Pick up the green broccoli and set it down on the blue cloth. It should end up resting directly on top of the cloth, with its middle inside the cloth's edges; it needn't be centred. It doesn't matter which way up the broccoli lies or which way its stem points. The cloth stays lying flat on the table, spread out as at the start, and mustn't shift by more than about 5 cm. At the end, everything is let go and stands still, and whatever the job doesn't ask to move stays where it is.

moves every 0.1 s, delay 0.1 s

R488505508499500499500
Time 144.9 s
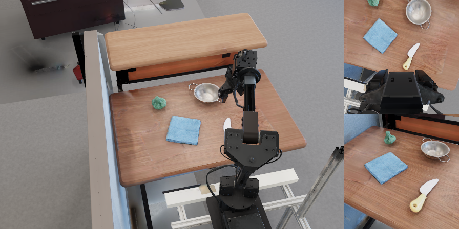C549 R545674418490598517413500451050

R477513515496501499500
R471515518496499499500
R471518519494498498500
R470519519494499497500
R471519518495499497500
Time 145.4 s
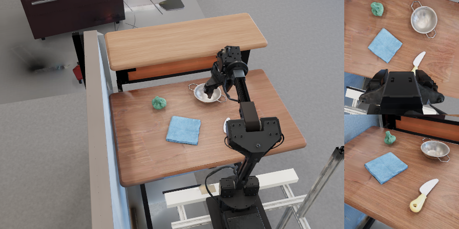C549 R535677425490598516412499453050

R470520517495499497500
R470520518495499497500
R471521518494499497500
R472522518494500497500
R472524517495499497500
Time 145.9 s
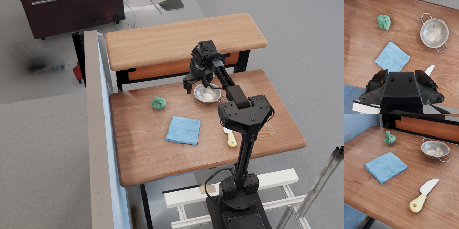C549 R522682434491599513411498454050

R473524516495499497500
R472525516495500496500
R473526517495500496500
R474527516495499496500
R475529514495500496500
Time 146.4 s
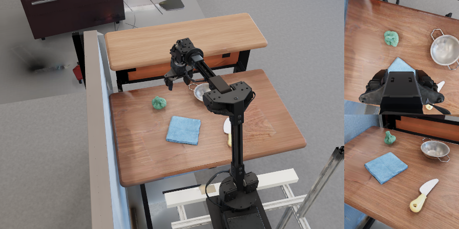C549 R507690446493599510411498455050

R476530513494500496500
R478530511494500496500
R486523506496500497500
R490523503496500497500
R491521503496500497500
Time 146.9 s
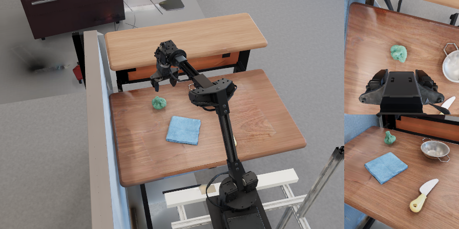C549 R497699453494600506410497456050

R493522503496500497500
R493522500496500497500
R495519499496500496500
R496515499497500497500
R496515499497500497500
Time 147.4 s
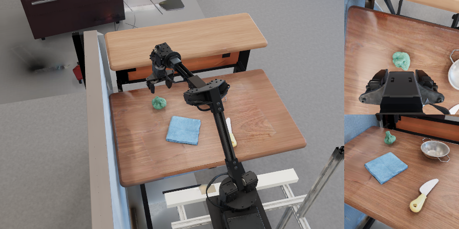C549 R494704455495600504410497456050

R497515499497500497500
R496515499497500497500
R497514499497500497500
R499512497497500497500
R500510496497500497500
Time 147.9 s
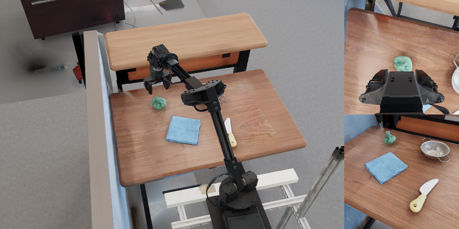C549 R492707457495600504410497456050

R501509497498500497500
R501509497498500497500
R501509496497500498500
R501509497498500498500
R500506497
R500504498
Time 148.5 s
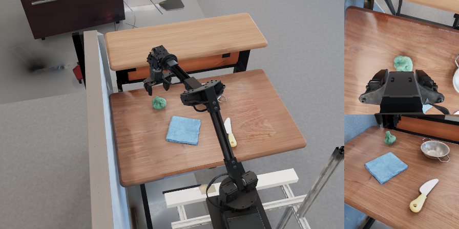C549 R492708457496600503410498456050

R500502499
hold
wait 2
R500508499
R499515498
R498518499
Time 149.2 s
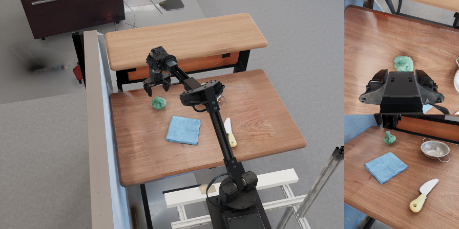C549 R491709456497600503410498456050

R498521497
R499517498
R500513499
R500509500
R500506500
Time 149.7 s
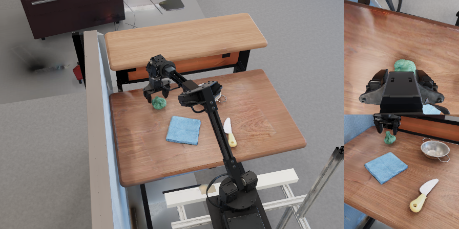C549 R491717456497600502410498456050

R500504500500500500460
R500502500500500500460
R500501500500500500464
R499501500500500500482
R498503499499500500483
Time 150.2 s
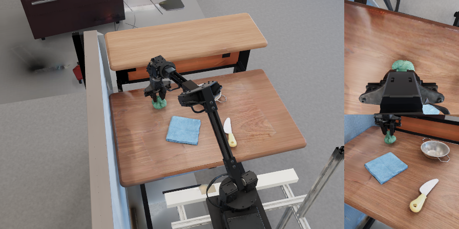C549 R492718457498600503410500456018

R498502499499500501483
R499501500500500501483
R499490499
R499477500
R504462495
R509451490
R506463495
R503478501503500501490
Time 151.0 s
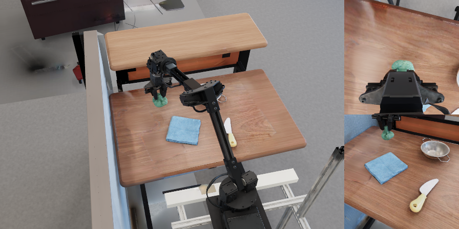C549 R493711453500600499410499456017

R503492500
R502495500
R502494501
R503495501
R502497501
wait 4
R509497488
R518494476
R518492477
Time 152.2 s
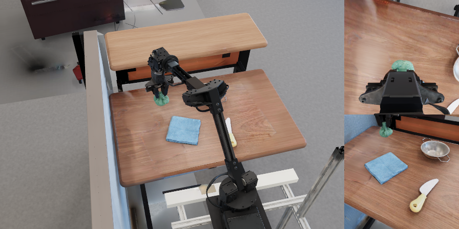C549 R495707449500600498410499456017

R518491479503500501490
R522494476
R520496478
R519501479
R519507478
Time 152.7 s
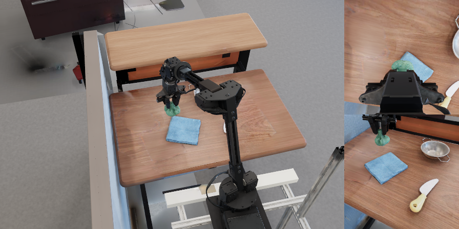C549 R504705436499600499410499456017

R517508480
R512511488
R507514494
R505515496
R505512497
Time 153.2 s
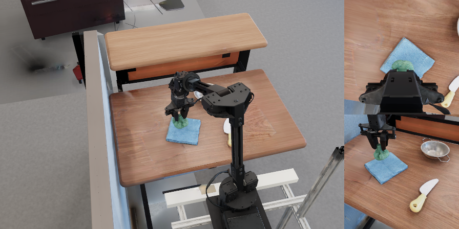C549 R510712429499600500410499457017

R504510497
R503509498
R503508499
R501507500
R501507501
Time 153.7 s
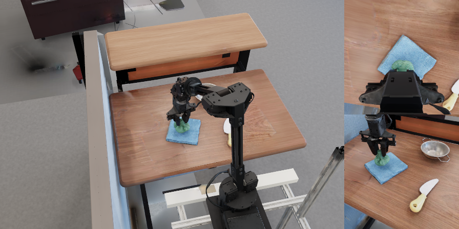C549 R511715428498600501410499457017

R501507501
R501507500
R501506500
R502504501
R501504501
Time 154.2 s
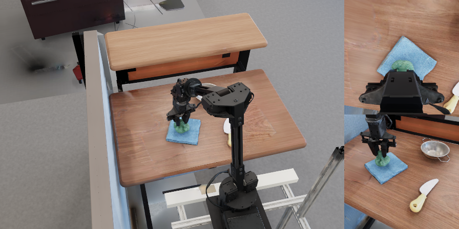C549 R511716428498600503410499457017

R501504500
R502504500
R501504500
R501503500
R501502499
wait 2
R500501500500500500533
R500501500499500500533
R501501499499500500526
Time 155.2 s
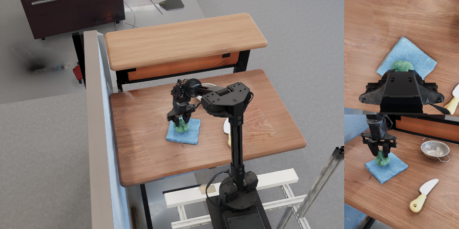C549 R511717428498600503410499456033

R499496500501500501507
R499496501
R499497501
R499497501
R499485501
R499474501
R499461501
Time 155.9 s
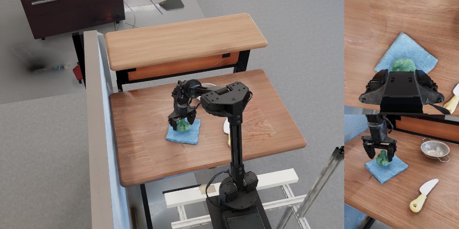C549 R512718427499600500410499456049

R499450502
R499466504
R499487504
R500497502
R499497501
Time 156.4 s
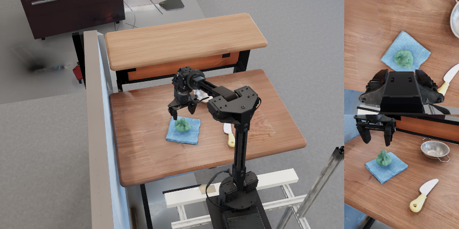C549 R512704426499600499410499456049

R500498501
R500498501
R500498501
R500498501
hold
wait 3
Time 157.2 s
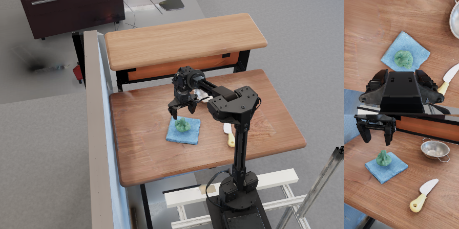C549 R512704427499600499410499456049

hold
hold
hold
hold
hold
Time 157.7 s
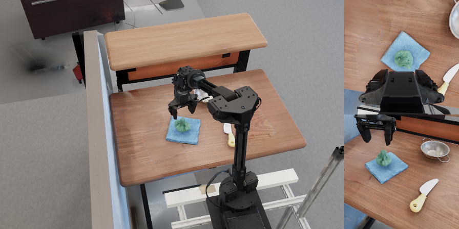C549 R512704427499600500410499456049

hold
hold
hold
hold
hold
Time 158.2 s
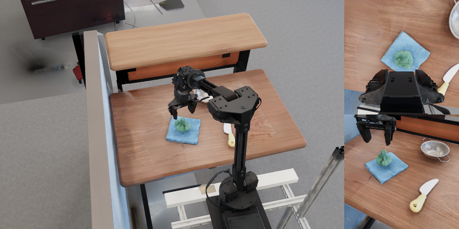C549 R512704427499600500410499456049

done
